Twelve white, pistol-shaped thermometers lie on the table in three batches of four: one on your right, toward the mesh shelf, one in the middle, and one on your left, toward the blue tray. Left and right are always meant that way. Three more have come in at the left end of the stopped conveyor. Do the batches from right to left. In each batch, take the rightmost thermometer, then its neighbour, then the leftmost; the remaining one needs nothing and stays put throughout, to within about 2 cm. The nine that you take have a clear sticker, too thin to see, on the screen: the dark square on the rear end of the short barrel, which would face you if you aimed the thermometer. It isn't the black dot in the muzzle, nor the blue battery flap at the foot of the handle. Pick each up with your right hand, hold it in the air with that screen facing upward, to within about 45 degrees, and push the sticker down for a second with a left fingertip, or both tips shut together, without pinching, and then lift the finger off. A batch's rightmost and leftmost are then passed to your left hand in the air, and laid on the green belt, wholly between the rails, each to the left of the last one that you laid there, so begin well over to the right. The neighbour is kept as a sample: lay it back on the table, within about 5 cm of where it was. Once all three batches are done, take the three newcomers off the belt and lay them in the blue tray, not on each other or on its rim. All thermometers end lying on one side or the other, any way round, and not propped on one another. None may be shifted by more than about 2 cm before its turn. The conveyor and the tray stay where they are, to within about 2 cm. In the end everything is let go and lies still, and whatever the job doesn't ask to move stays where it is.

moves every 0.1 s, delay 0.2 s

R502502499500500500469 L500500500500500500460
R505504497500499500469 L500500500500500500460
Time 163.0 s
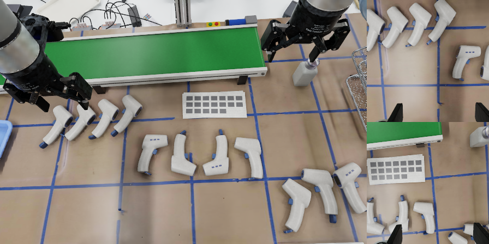C566 R555612337501600504600499494088 L429617313500600494600500502088

R518514490500496500469 L500500500500500500460
R530523483500494500490
R548537473500490500483 L500500500500500500460
R562548465499488500500 L500500500500500500460
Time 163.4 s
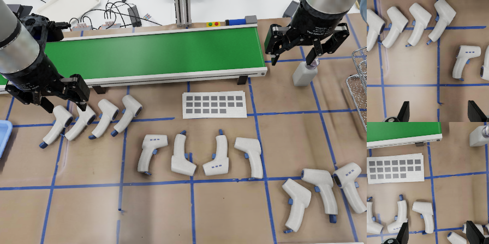C566 R557613336501600503600499495066 L429617313500600494600500502066

R572557459499486500500 L500500500500500500460
R578562455499485500500 L500500500500500500460
R581565453499484500500 L500500500500500500465
R582566452500483500500 L500500500500500500480
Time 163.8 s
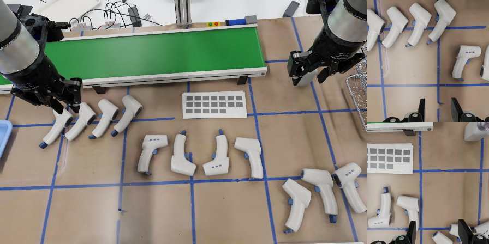C566 R571624329501600503600499505057 L429617313500600494600500502028

R582567452500483500500 L500500500500500500492
R582567451500483500500 L500500500500500500493
R583567451499483500500
R583567451499483499500
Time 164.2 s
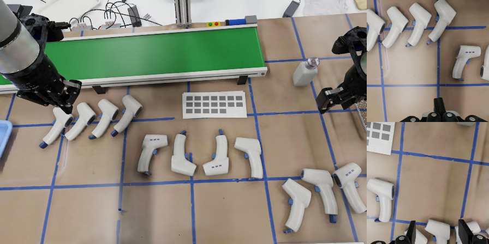C566 R591640317500600502598499518057 L429617313500600494600500502001

R583567451499483499500
R583567451499483500500
R583567451499484500500
R583566451500484500500
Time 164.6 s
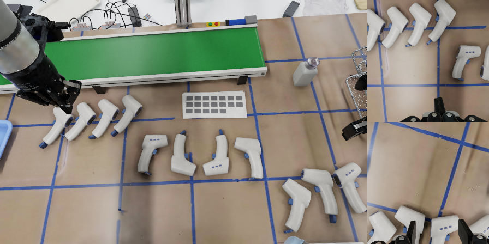C566 R611656306500600501595499532057 L429617313500600494600500502001

R583567451499484500500
R583567451500483500500
R580565453499484500500
R577562454499484500500
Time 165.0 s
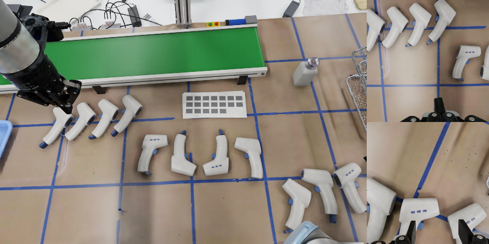C566 R631672295500600501589500545057 L429617313500600494600500502001

R563551462499487500500
R550541469500490500500
R533527479500493500500
R520517487500496500500
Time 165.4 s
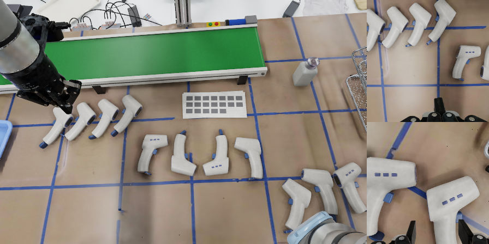C566 R650687284500600500583500556057 L429617313500600494600500502001

R510509493
R505505497
R502502499
hold
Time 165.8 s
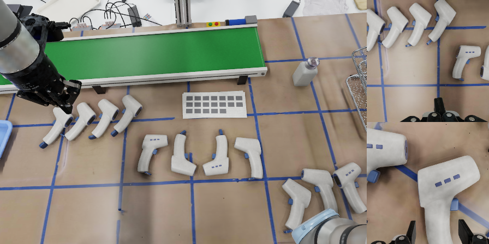C566 R656692280500600500580500560057 L429617313500600494600500502001

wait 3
R501502499
R503504498
R503506498
R503508498
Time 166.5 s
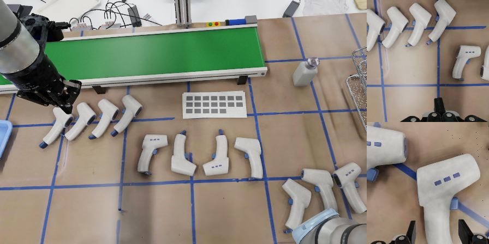C566 R656693280500600500580500560057 L429617313500600494600500502001

R502509499
R502509499
R501509499
R500509499
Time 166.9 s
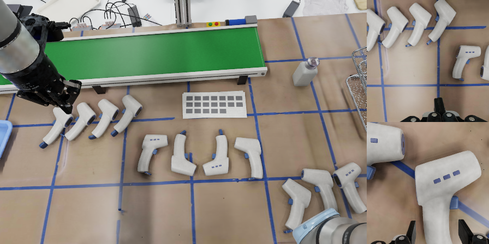C566 R657694280500600500580500560057 L429617313500600494600500502001

R500509500
R500509500
R500509500
R500509500
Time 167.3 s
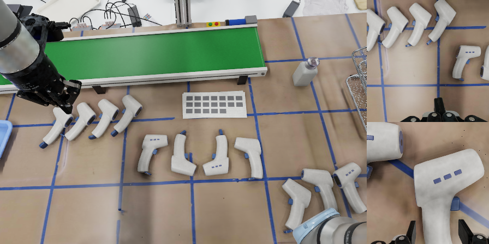C566 R657697280500600500580500560057 L429617313500600494600500502001

R500509500
R500509500
R499508500
R499507500
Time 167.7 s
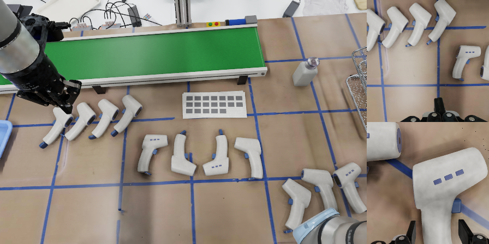C566 R657699280500600500580500560057 L429617313500600494600500502001

R499505500
R499503500
hold
hold
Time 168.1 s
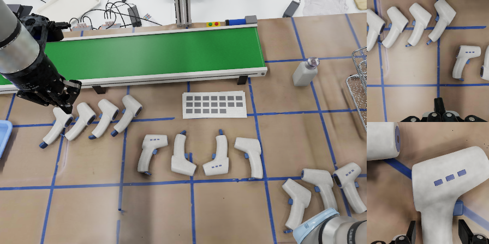C566 R657700280500600500580500560057 L429617313500600494600500502001

hold
hold
R500500500500499500460
R500500500500499500460
R501500500500499500460
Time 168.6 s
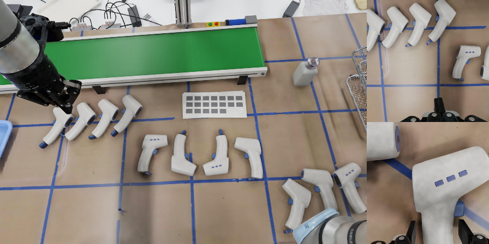C566 R657701280500600500580500560057 L429617313500600494600500502001

hold
R500496500500500500460
R500492500500500500461
R500476500500500500461
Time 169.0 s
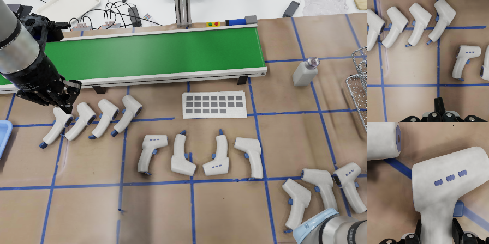C566 R657701280500600500580500560040 L429617313500600494600500502001

R501461500500500500461
R495451502499501501490
R489447504
R469451510497502505490
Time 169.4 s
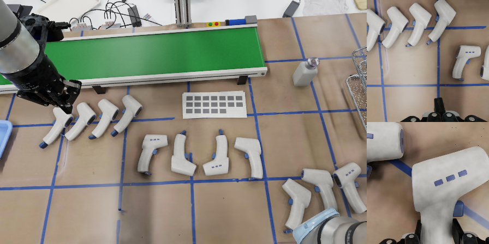C566 R657697280500600500580500561040 L429617313500600494600500502001

R451456516495502508490
R430459522492502512490
R414461527490503514490
R403461530488503516490
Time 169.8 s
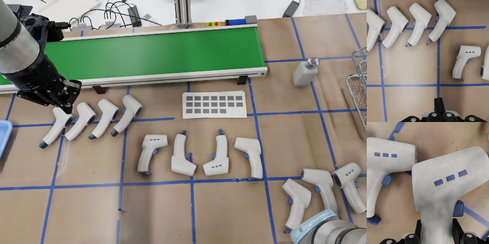C566 R651685282496600497580505560040 L429617313500600494600500502001

R397461531488503516490
R394460532487503517490
R393460532487503517490
R392460532487503517490 L501500500
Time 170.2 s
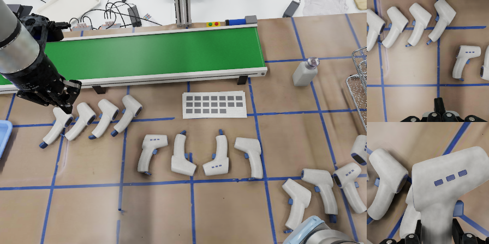C566 R629676289483598489580521557040 L429617313500600494600500502001

R392461532486503517490 L502500501
R392461532486503517490 L512497504501497498500
R392461532486503517490 L523495508502495496500
R391461533486503517490 L543491515505490493500
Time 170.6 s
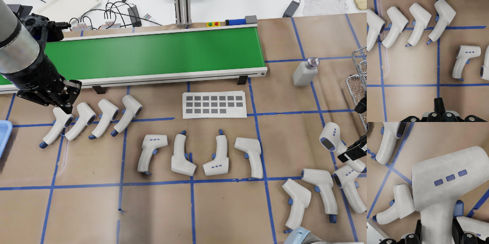C566 R603667297469593479577538552040 L429617313500600494600500502001

R391461533486503517490 L560488521506487490500
R391461533486503517490 L574486526507484487500
R391460533486503517490 L584485529508482485500
R392460533485503517490 L590487531507481484500
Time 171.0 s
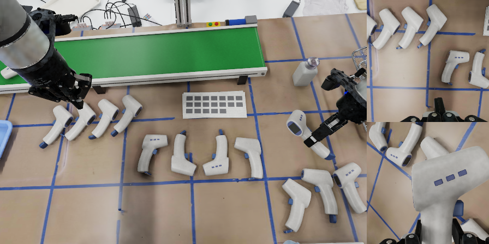C566 R577658305455584470571554545040 L438615316505600497599495509001

R392460533485503517490 L593488532507480483500
R392461533485502516490 L595493532506480482500
R392461533485502516490 L596496533506480482500
R392461533485502516490 L594505533505480481500
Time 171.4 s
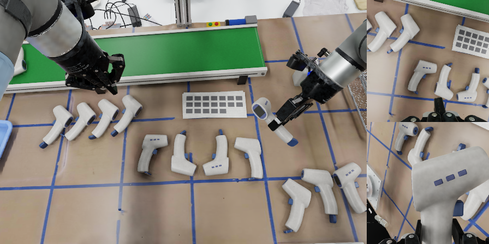C566 R551648313443573461563569536040 L459612323518598505595481524001

R393461533486502516490 L592512533504480481500
R403465530487502515490 L580522529503483482500
R413469527488502513490 L567530524502485484500
R435477520491501510490 L547528517502489488500
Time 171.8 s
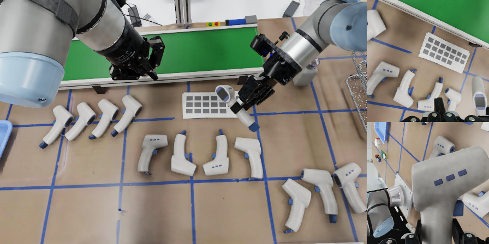C566 R525639321433559454553580526040 L481613331531594514586466538001

R455484514494501507490 L531523511501492492500
R473490508496501504490 L518515506501495495500
R485494505498500502490 L510509503500497497500
R492497503 L505505501
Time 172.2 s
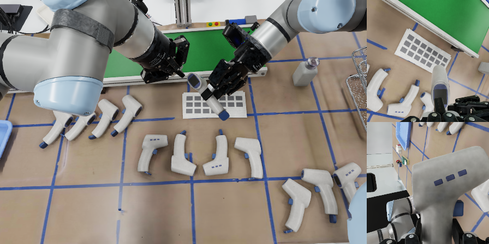C566 R508633326428549451546587519040 L494619336539590520577456546001

R496498502 L503503500
R498499501 L501502500
L501502500
hold
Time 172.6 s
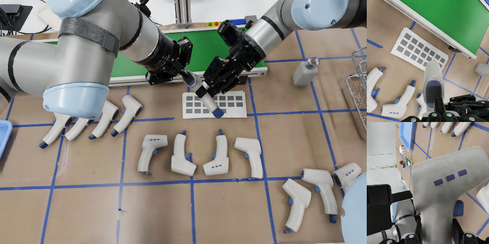C566 R505632327427547450545588518040 L496620337541589521576454547001

hold
hold
L500503501
L500506502
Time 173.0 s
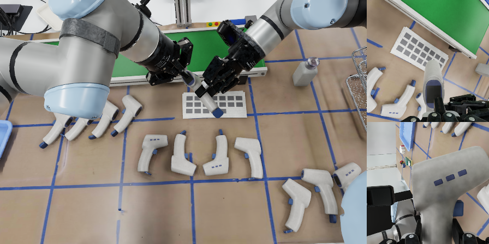C566 R505632327427547450545588518040 L496621337541589520575454547001

L501510503
L502514504501501499500
L503514504
L503514503
L503511503
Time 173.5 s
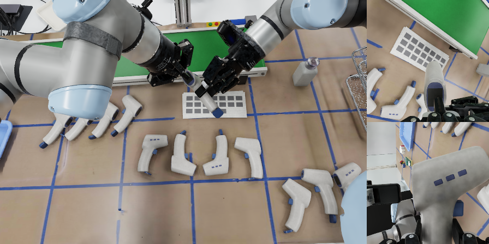C566 R505632327427547450545588518040 L496623337541589520575454547001

L502508502
L501504501
L501502501
hold
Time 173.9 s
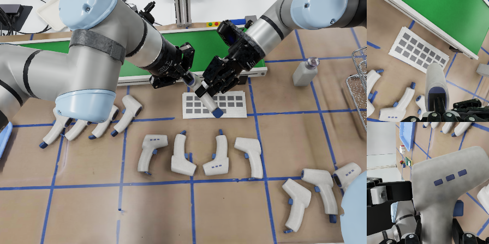C566 R505632327427547450545588518040 L497626338542588521575453546001

hold
L500501500
L501502500
hold
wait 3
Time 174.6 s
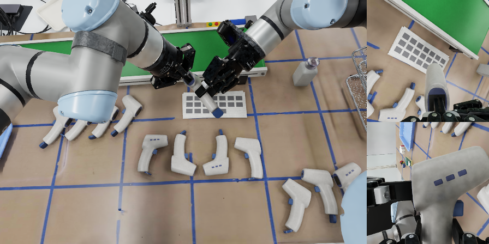C566 R505632327427547450545588518040 L497627338542588521575453546001

hold
L500501500
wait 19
L498497499
L496493498
R500499500499500501490 L493487495501500499540
R500499500498500502490 L491480492502500498540
R500499499495500508490 L494481486508500492540
R500499500491500514490 L497487479513500487540
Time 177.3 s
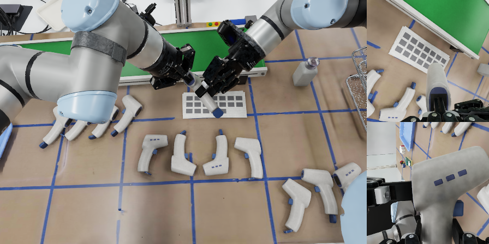C566 R505632327427547450545588518040 L497626338542588521575453546001

R499500500486500522490 L502495470520501478540
R499499500482500529490 L506501463526501472528
R499498500479501534490 L511507458530503467517
R499498501478501536490 L515511455533503464517
